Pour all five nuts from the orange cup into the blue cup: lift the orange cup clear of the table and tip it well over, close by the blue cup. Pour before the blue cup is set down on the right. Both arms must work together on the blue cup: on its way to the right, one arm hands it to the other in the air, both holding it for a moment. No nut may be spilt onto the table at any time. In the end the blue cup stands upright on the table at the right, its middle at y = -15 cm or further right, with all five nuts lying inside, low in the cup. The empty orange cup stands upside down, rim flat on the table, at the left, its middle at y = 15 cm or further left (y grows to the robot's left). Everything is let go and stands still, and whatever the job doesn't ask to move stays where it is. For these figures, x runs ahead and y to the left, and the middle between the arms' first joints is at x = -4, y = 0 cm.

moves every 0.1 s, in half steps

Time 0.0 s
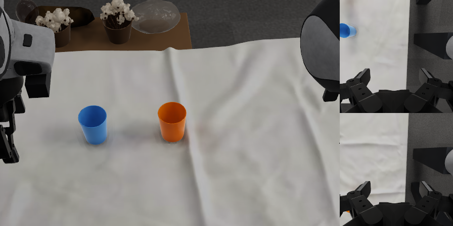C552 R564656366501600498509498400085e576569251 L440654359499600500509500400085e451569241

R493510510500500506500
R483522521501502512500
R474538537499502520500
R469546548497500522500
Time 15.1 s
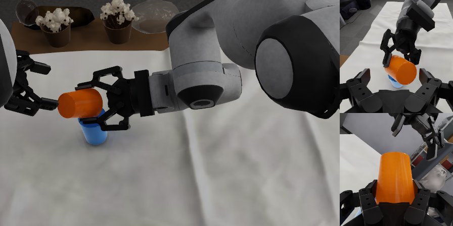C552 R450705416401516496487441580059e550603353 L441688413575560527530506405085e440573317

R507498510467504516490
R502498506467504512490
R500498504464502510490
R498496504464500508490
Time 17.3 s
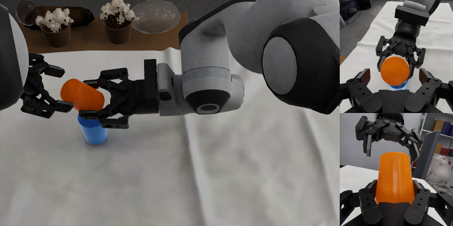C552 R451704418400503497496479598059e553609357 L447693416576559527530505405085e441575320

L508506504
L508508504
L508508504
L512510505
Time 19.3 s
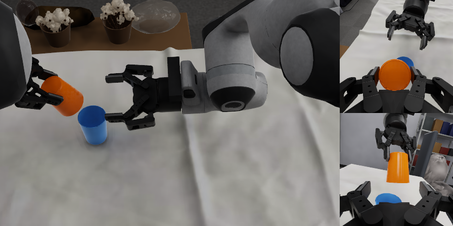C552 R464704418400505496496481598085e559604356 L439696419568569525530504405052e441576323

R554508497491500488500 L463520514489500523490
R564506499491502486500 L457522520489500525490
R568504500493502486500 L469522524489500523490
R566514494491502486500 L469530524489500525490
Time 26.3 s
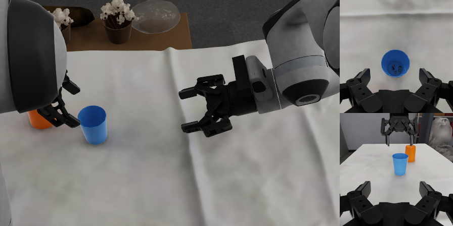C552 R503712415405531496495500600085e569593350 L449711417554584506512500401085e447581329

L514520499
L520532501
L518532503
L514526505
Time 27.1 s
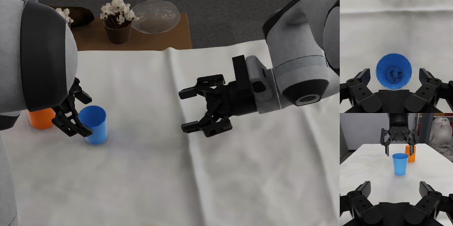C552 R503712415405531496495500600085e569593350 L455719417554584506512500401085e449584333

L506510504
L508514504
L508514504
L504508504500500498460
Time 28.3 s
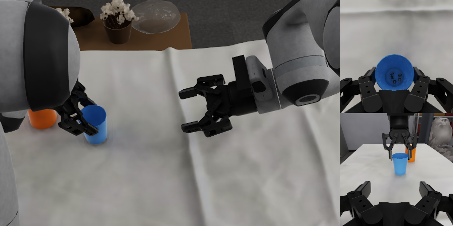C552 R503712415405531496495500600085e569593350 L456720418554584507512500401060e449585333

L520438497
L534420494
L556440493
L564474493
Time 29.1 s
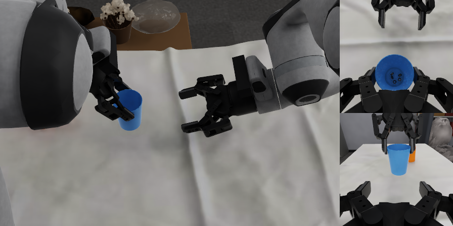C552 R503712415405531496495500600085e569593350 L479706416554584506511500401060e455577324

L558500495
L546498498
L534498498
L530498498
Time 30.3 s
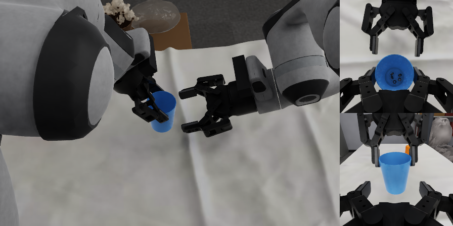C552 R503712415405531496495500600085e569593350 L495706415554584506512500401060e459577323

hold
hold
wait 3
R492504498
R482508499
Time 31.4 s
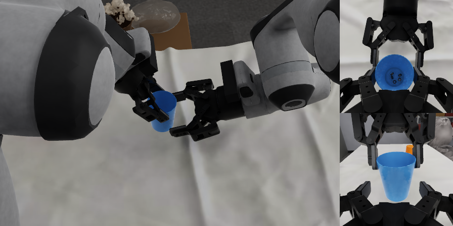C552 R497715415405530496496501600085e566596352 L495706416554584506512500401060e460577323

R484506503
R490504503
R490504503
R488504503
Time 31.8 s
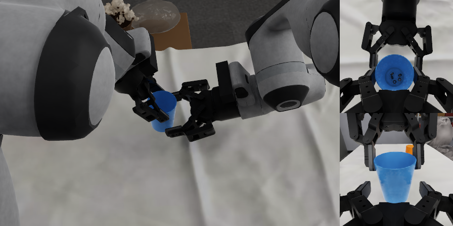C552 R495715415405530496496500600085e566597352 L495706416554584506512500401060e460577323

R484506501
R486506501
R494502502500502500460
R500500502500502500460
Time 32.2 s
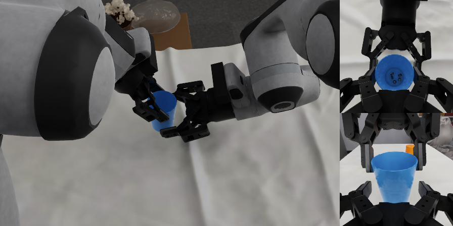C552 R493716415405530496496501600078e565597353 L495706416554584506512500401060e460577323

R500500500500500500460
R500500498500500500460
R500500500500500500460
R500500500500500500460
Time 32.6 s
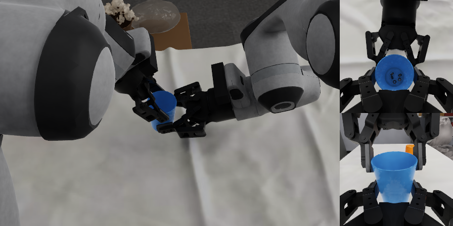C552 R493716415405530497497501600053e565597353 L495706415554584506512500401060e460577323

R500500500500500500460
R500500500500500500460
R500500500500500500460 L500498500500502500525
L500498500500502500525
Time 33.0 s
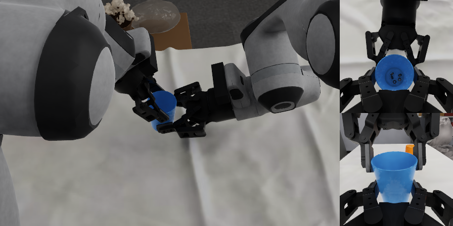C552 R493716415405530497497501600053e565597353 L495706416554584506511500401064e459577323

R514500499 L492488498500502500525
R528500500 L480480497500500500518
R552498499 L466458494500500500509
R566496500 L457444490
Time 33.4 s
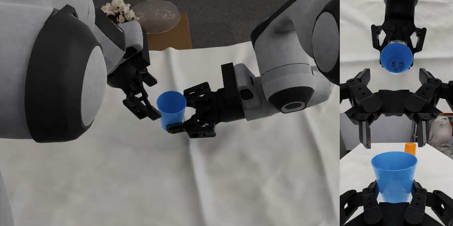C552 R500717415405530497497501600053e567597353 L491700416555583507511500401085e458575320

R564496499 L461444490
R562498499 L468450492
R562500497 L472452494
R570498498 L468444494
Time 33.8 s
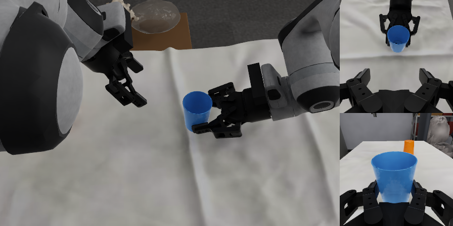C552 R514717416405531497497501600053e573597353 L484689415555583507511500401085e454570313

R572498498 L473456491
R570500496 L484476493
R566502496 L494488494
R568504498e512506503 L496492498
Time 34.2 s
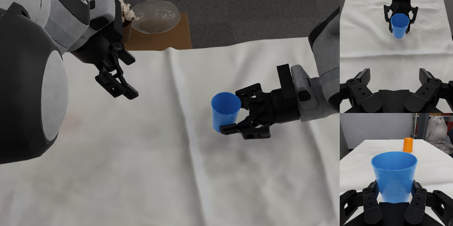C552 R529718415405530497497501600053e579597353 L481683415555583506511500401085e452569310

R570506498e512508505 L496494498
R568506496 L498500496
R566508496 L498502496
R570508498
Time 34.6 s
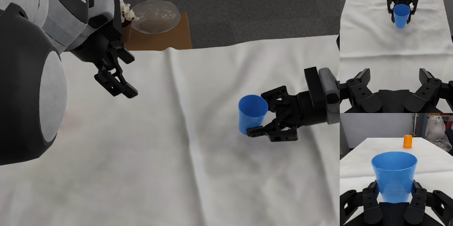C552 R543719415405531497497501600053e582600354 L481683414555583506511500401085e452568309

R568508498
R538504498
R520516499
R514528499
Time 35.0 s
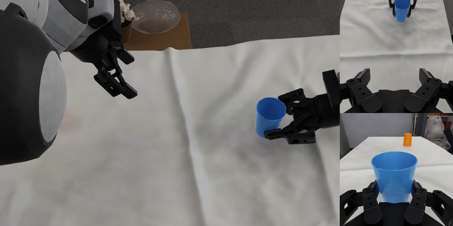C552 R552722414405530497497501600053e586602355 L481683414555584506511500401085e452568309

R522534499500500498490e495528516
R524524499e495522512
R514512501
R506510504
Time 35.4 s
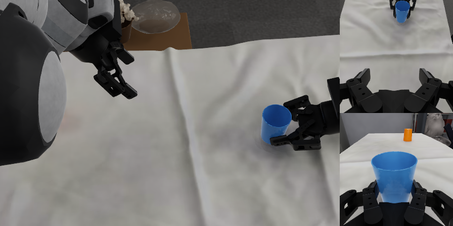C552 R555727414405531497497501600053e586607357 L481683414555584506511500401085e452568309

R504512502
R504512500
R502512500
R500512502
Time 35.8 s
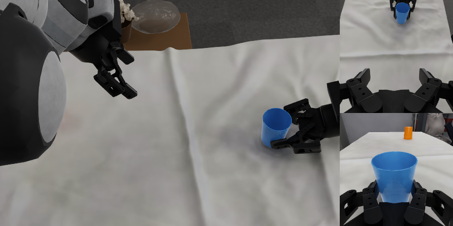C552 R556730414405531497497501600053e586609358 L481683414555584506511500401085e452568309

R500512502e490514509
R500506502e488508507
R500504502
hold
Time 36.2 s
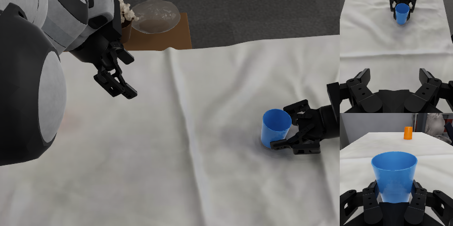C552 R556730414405530497497501600053e585610359 L481683414555584506511500401085e452568309

hold
hold
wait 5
R500502502500500498532
R502502502500500498532
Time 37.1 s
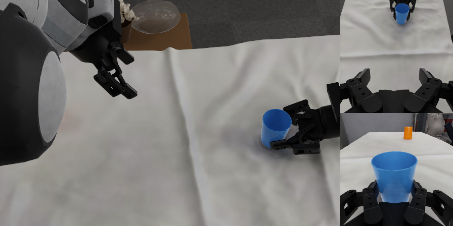C552 R556731414405531497497501600056e585610359 L481683414555584506511500401085e452568309

R514498501500500498532
R522488499498500502525
R546472500498498504517
R558462499498498504509
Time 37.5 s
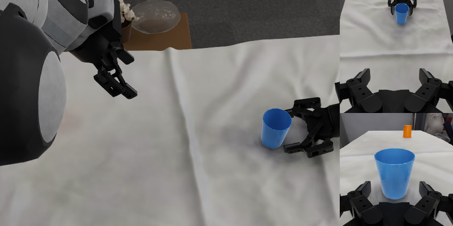C552 R563729415405532497497501600085e587610359 L481683414555584506511500401085e452568309

R552464499
R532442496e499470486
R518420497e487452479
R510424497
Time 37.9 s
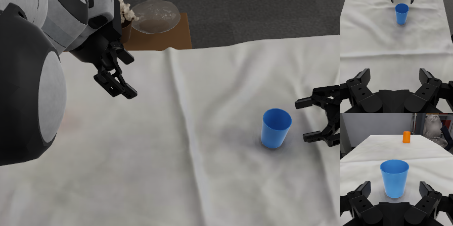C552 R570718416405531497497501600085e588606357 L481683414555584506511500401085e452568309

R506448496
R499484490
R498494492
R498492496
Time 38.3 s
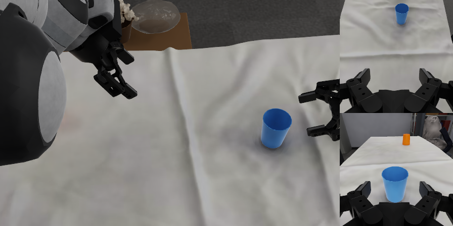C552 R570715415405531497497501600085e588603355 L481683414555584506511500401085e452568309

R500492496
R500492496
R500492496
R500492496
R500492496
R500494498
R500496498
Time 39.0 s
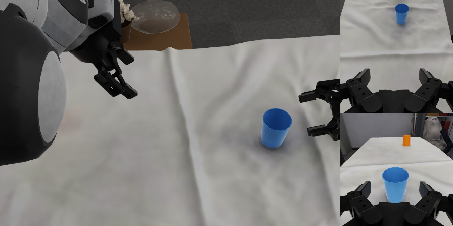C552 R570714415405531496497501600085e588602355 L481683414555584506511500401085e452568309

hold
hold
hold
hold
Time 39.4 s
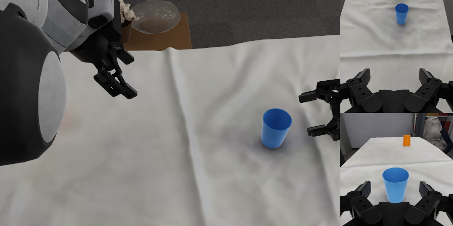C552 R570714415405531496497501600085e588602355 L481683414555584506511500401085e452568309

hold
hold
hold
hold
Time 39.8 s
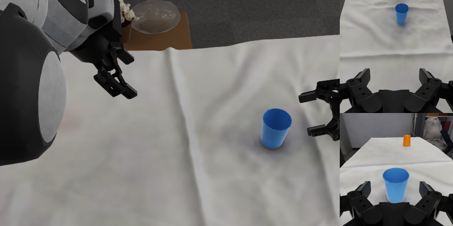C552 R570714415405531496496501600085e588602355 L481683414555584506511500401085e452568309

hold
hold
hold
hold
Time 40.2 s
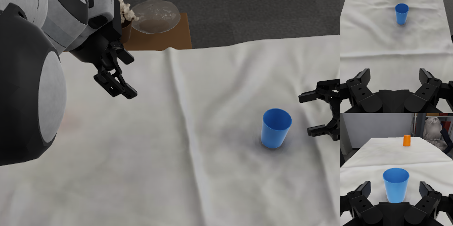C552 R570714415405531496496501600085e588602355 L481683414555584506511500401085e452568309

done
